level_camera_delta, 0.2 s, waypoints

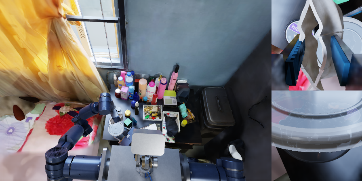R -116 1191 415, -72 43 55, 60 0 80, 91. L -134 1078 489, 11 99 5, 45 -1 -89, 26. Camera 1265, 1 83 56, 100 -1 0

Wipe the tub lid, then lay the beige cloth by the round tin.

R500500500500500500460 L497501461501484500474
